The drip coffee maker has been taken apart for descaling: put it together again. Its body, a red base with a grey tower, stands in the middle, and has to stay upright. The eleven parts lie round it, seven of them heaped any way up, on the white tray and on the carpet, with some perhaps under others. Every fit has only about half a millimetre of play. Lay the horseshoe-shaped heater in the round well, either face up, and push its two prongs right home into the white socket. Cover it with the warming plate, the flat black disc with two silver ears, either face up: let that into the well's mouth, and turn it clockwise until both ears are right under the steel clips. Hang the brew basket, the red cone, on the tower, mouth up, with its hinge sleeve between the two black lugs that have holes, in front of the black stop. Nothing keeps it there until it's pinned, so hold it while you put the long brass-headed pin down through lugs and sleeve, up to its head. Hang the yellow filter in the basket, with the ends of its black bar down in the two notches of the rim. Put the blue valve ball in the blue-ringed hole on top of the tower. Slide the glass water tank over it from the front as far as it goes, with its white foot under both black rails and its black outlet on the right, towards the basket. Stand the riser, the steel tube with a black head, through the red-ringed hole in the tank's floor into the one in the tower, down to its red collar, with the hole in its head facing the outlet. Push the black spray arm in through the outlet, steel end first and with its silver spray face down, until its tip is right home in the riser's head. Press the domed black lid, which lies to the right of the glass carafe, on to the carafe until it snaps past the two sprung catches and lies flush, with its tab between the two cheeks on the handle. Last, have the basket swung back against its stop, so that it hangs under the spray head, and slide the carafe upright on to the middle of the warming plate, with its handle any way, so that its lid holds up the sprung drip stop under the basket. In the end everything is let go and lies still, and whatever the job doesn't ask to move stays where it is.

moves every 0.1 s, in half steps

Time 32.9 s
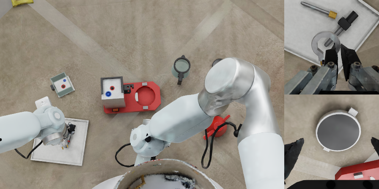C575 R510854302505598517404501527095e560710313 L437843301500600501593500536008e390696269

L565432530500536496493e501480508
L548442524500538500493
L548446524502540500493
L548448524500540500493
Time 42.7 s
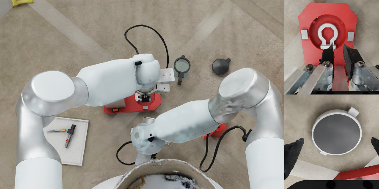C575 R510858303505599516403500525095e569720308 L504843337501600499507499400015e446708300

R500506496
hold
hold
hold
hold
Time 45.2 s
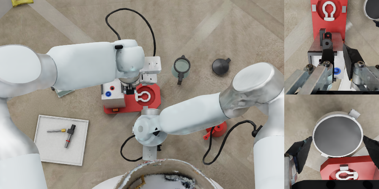C575 R509849307501599514400501503076e576715310 L492812336501600500507500400015e434674304

R499494526498478500490 L433480484e471446489
R497494530498478500490 L431486488
R496494536500476500490 L429494486
R496496534502476500490 L431498484
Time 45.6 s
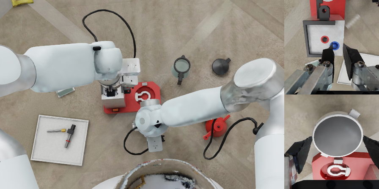C575 R508848313499599513401501484076e576712311 L476809333501600500507500400015e426666300

R495496530502476500490e508496501 L433502484e476470485
R497498528500474500490e510498499 L431506486e482472486
R497498526498478502490 L427506488
R497498530500478502490 L429512486
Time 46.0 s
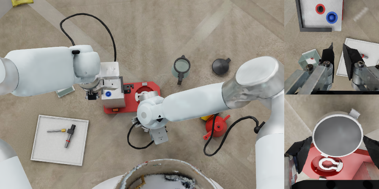C575 R507848317496599512405500467076e576711312 L464810331501600500507499400015e421662297

R498498532502476500490 L433520484
R497498528500476500490 L435522484
R495496526500476500490e504498500 L444536483e489512495
R497496530502474500490e508502499 L449550484e494524499
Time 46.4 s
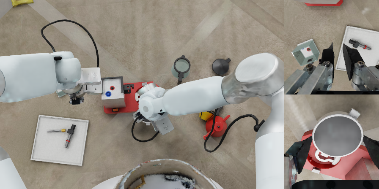C575 R507847323494599512413501450076e576708313 L451815328501600500507500400015e416662295

R495500526500478502490 L451554484
R494500532500472502490 L471532493
R493498543502466502490 L490510499
R494498548504464502490e489488507
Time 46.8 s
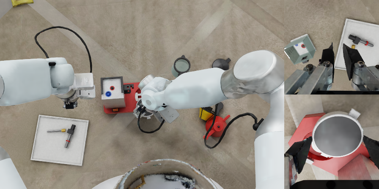C575 R506847329490599510426499432076e574706314 L445821326500600499507499400015e415666295

R496498548504464500490e489490505
R497500542502468500490
R495498540502470502490
R499498528502478500490
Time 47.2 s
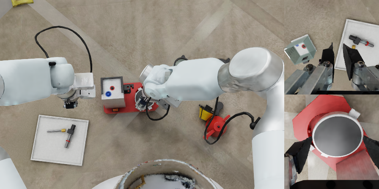C575 R505847338486599508447500415076e571704315 L445821326501600499507499400015e415666295

R502506518502488500490
R497512510500492500490
R499514508500492500490
R497514508502492500490
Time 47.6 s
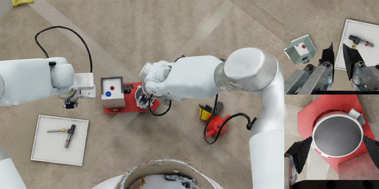C575 R505849340486599508453501412076e569704315 L445822326501600499507499400015e415666295

R499514508502494500490
R498514504500492500490e499518494
R498510504e503516494
R498504502 Le507494505
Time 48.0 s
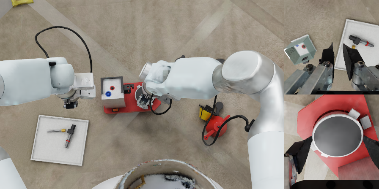C575 R504852341485599508457501410076e568706314 L445822326501600499507499400015e415666295

Le507494505
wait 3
R500502498
R500502496
R500502496
hold
R498506498
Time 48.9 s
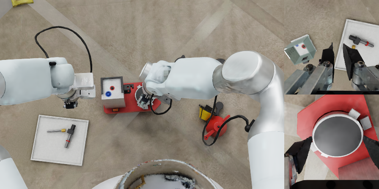C575 R505852341485599508457501410076e568707314 L445822326501600499507499400015e416666295

R498512500
R500512500
R498506500
hold
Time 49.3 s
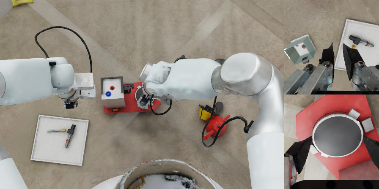C575 R505854341485599508457501410076e568708314 L445822326501600499507499400015e416666295

Re506506497
Re508506497
hold
hold
